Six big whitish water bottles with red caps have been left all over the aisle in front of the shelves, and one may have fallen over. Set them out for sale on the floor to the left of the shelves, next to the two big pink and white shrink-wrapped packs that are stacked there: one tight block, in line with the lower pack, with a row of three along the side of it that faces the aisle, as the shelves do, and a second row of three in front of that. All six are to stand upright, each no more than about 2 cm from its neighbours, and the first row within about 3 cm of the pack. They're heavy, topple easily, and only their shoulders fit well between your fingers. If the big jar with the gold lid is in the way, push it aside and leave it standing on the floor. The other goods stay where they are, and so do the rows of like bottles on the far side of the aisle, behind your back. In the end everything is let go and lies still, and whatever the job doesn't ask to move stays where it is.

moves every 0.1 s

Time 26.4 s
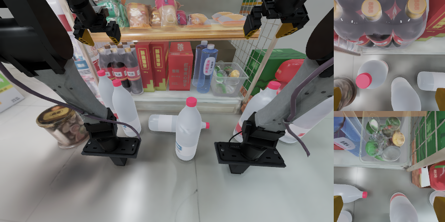C542 R584527374504586551600500493094 L437531387503588547600500493094

L493500495500495500460
L487500490500491500460
L478499483500484500472
L471496477502478500490
L469496475503475501495
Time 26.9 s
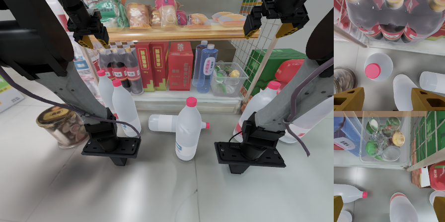C542 R584527374504586551600500493094 L430532382496589545600500508046

L469498476503474501500
L469505479502474500500
L469511482502473500500
L473519486502475501500
L476525488502476501500
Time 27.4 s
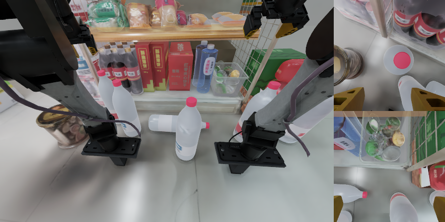C542 R584527374504586551600500493094 L419538375482589541592501539046

L480530489502478501500
L481532490502478501500
L482534490503479501500
L482534489503479501500
L487522491502484501500
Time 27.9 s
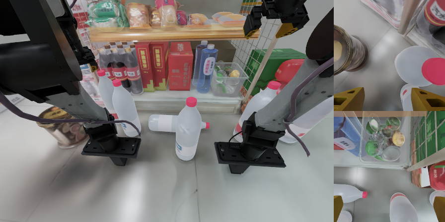C542 R584527374504586551600500493094 L413554372472589535580501560046

L487521491502484501500
L485525492503482502500
L487523492503484502500
L487525491502483501500
L485527491503482502500
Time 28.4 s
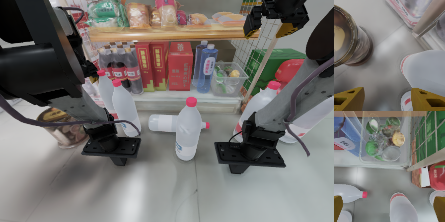C542 R584527374504586551600500493094 L409567369466589530568502573046

L486526490502482502500
L486528489502482502500
L484529489503480502500
L485530488502481502500
L485532487501481501500
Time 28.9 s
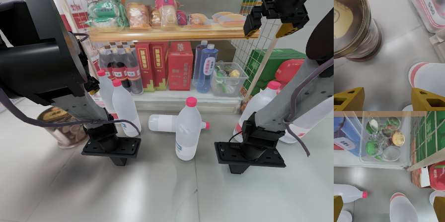C542 R584527374504586551600500493094 L404581365459588523551501586046

L485535487501480501500
L487531488500482501500
L489531486500482501500
L488532486501481502500
L490527486501483502500
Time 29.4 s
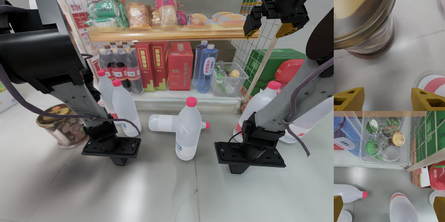C542 R584527374504586551600500493094 L400595361455588514533502595046

L490528486500483502500
L489526488501483502500
L490523489500485502500
L491519490500486501500
L489515494501488502500
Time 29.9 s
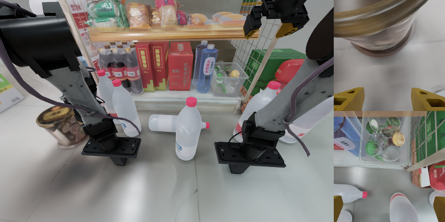C542 R584527374504586551600500493094 L398606358453588506517502599046

L489514495501489502500
L491513495501490502500
L492508496501492502500
L493506496500493502500
L492505497500494502500
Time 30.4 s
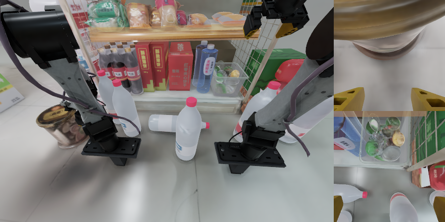C542 R584527374504586551600500493094 L396611357453588502508502600046

L492506497500494502500
L492506498501494502500
L492506498501494502500
L493504498500495502500
L495501497500496502500
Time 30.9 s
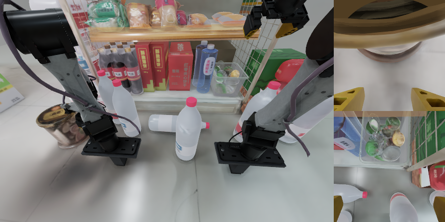C542 R584527374504586551600500493094 L394614356453588500504502600046

L495499499501497502500
L495498500501497503500
L495498500501498502500
L495498499501498502500
L497499499
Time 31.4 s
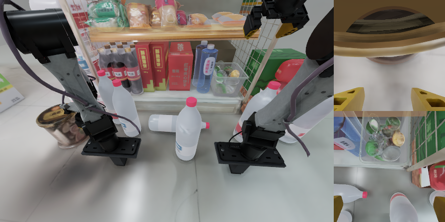C542 R584527374504586551600500493094 L394614356452588500502502600046

L498499500
hold
hold
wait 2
L496500500
L493500500
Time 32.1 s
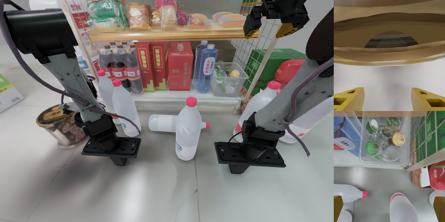C542 R584527374504586551600500493094 L392613356451587499500501600046

L484500500
L476500502
L467499505499503500500
L460496510501505500500
L457496511501506499500
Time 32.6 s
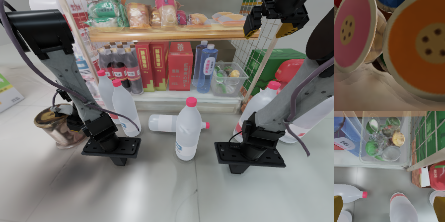C542 R584527374504586551600500493094 L382615353452588496497502600046

L453494510501505501500
L453494511501505501500
L453494510501505501500
L452494509501505501500
L452494508501505501500
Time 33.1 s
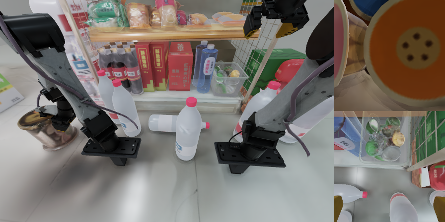C542 R584527374504586551600500493094 L365615354453588497497502600046

L452494508500505501500
L453495509501506501500
L453495509501506501500
L453495508501505501500
L453495508501505501500
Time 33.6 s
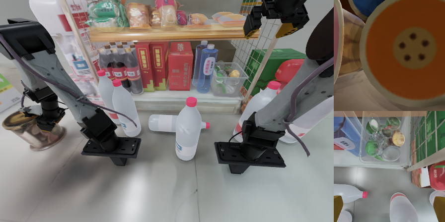C542 R584527374504586551600500493094 L348615355452588497497502600046

L453495508501505501500
L453496508501505500500
L453496508501505500500
L467496508502505501500
L470496507502504501500
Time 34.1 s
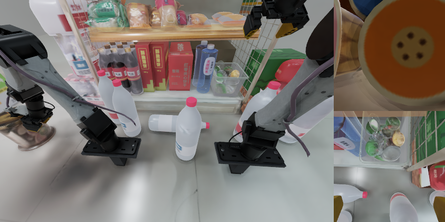C542 R584527374504586551600500493094 L332615355452588497498502600046

L472497507501504500500
L468497507501504501500
L477497506501504501500
L481497506502504501500
L482497506502504500500
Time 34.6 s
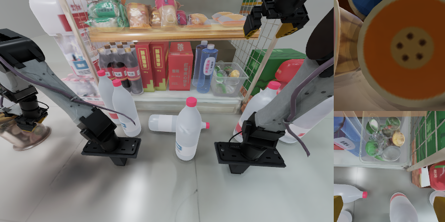C542 R584527374504586551600500493094 L325615356452588497498502600046

L480497506502504500500
L482497506501503500500
L483497505501503501500
L486497505501503501500
L486497505501503501500
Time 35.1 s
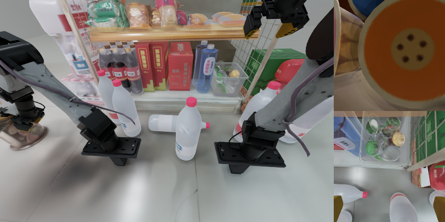C542 R584527374504586551600500493094 L321615356452588497498502600046

L485497505501503501500
L485497505501503501500
L488497505501503500500
L491497504501503500500
L492498505502503501500
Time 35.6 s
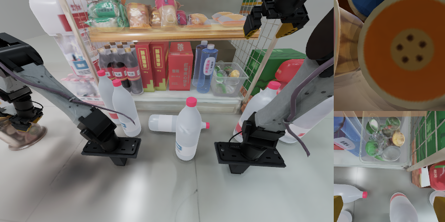C542 R584527374504586551600500493094 L319615356453588497499503600046

L493498504502503501500
L493498504502503501500
L493498505501503501500
L495498504
L497498504
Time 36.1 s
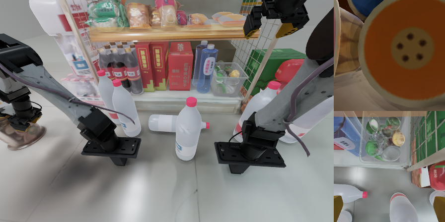C542 R584527374504586551600500493094 L317615356452588498500502600046

L499498503
L499498502
L499498502
L499498502
L499498502
L500499501
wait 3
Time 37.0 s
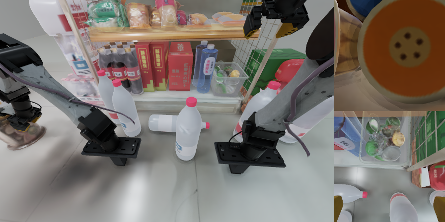C542 R584527374504586551600500493094 L317615357452588499501502600046

L499490501500501500540
L499482502500502501540
L499461503501504502524
L502442504501506502505
L501419506502508506500
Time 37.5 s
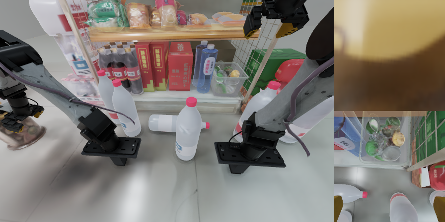C542 R584527374504586551600500493094 L318608358454589500505502600089

L496428506503506508500
L499427505502506508500
L508431502501507505500
L512421501501509506500
L515411501502509508500
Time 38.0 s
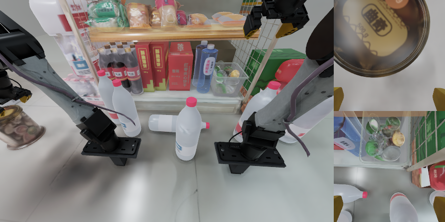C542 R584527374504586551600500493094 L319583359450586506514501599089

L518409501502509509500
L525416499502510508500
L530422498501510507500
L540433507501511506500
L547440516501512506500
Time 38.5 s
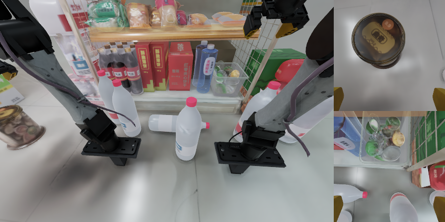C542 R584527374504586551600500493094 L328553359444582514525501597089

L549458525501512505500
L548475529501512503500
L546491526500510500500
L536503516498507498500
L537505514498506498500
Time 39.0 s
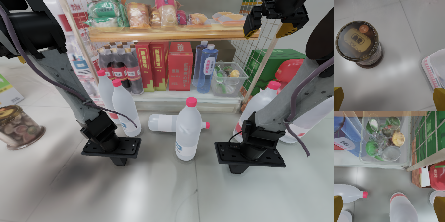C542 R584527374504586551600500493094 L343543371443578524540501592089

L541503513498506499500
L547499516499507500500
L537497510500505500500
L536499507500504500500
L540504507499504500500
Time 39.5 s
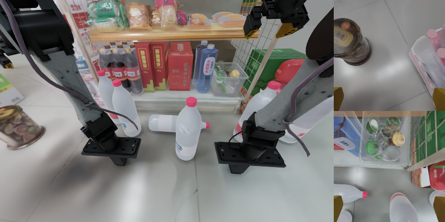C542 R584527374504586551600500493094 L357542378445578531550501586089

L547505510499506500500
L537502506500504500500
L535502502500503500500
L539506502500504500500
L546508504499506500500
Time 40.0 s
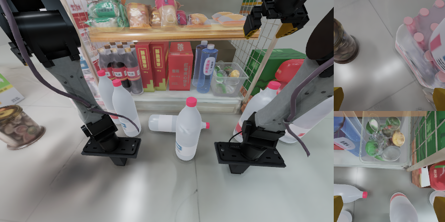C542 R584527374504586551600500493094 L372542384449577538560501580089

L536505500500504500500
L535506497500504501500
L539509496499504500500
L547511497499507500500
L535510495499504500500
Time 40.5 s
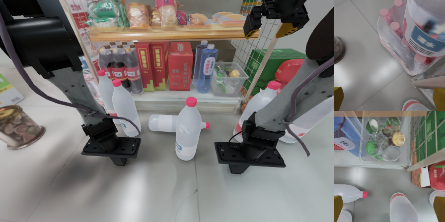C542 R584527374504586551600500493094 L388543387452575545570501572089

L534512492499504500500
L537515491499505500500
L544516491499507500500
L533512491500504500500
L531514489500504500500
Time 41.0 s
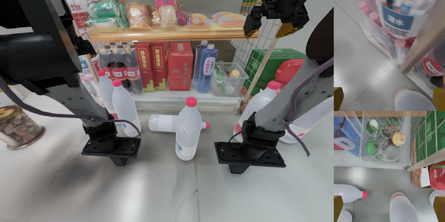C542 R584527374504586551600500493094 L403545386457574552578501563089

L534519487500505500500
L540521485499508500500
L536520484500507501500
L530520484500506501500
L523520485499504500500
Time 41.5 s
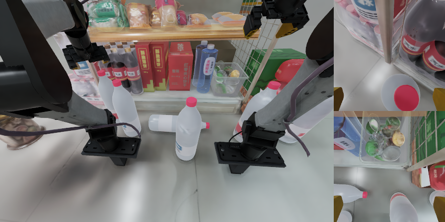C542 R584527374504586551600500493094 L417549383465572560586500551089

L518519486499503500500
L515517488498502500500
L510515489
L508515490498500500500
L507516489
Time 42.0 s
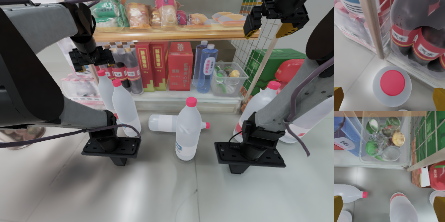C542 R584527374504586551600500493094 L423551381468571562589500545089

L507516488498500500500
L506515489
L506516489498500500500
L506515490
L503514491
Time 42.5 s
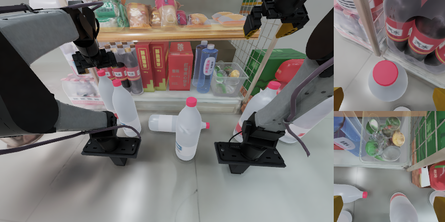C542 R584527374504586551600500493094 L426553380470571564591500542089

L501512492
L499512492497498500500
L499512493497498500500
L499512493497498500500
L500512493498498500500
L500509494
